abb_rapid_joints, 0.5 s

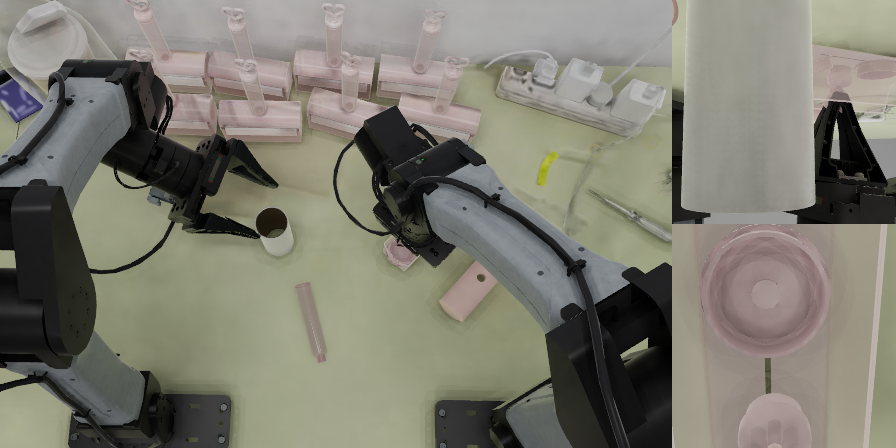R joints 30 95 57 -51 7 73, 247 -109 47, 8 -10 -99, -68 -73 2, 3. L joints 0 107 70 -78 54 -60, 255 96 115, -25 -81 -54, 96 -29 0, 65. Camera 46 -4 812, 26 1 -96, 2 -100 0
T_ROB_R: MoveAbsJ [30.5,94.7,56.5,-51.3,7.4,73.5], vmax, fine, tool0;
T_ROB_R: g_MoveTo 2.7;
T_ROB_L: MoveAbsJ [0.3,106.9,70.0,-78.4,53.8,-59.9], vmax, fine, tool0;
T_ROB_L: g_MoveTo 64.9;

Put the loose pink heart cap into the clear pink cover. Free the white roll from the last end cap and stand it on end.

T_ROB_R: MoveAbsJ [30.7,95.0,54.3,-47.5,7.5,72.7], vmax, fine, tool0;
T_ROB_R: g_MoveTo 0.0;
T_ROB_L: MoveAbsJ [3.9,106.8,77.5,-91.2,50.5,-53.2], vmax, fine, tool0;
T_ROB_L: g_MoveTo 65.9;
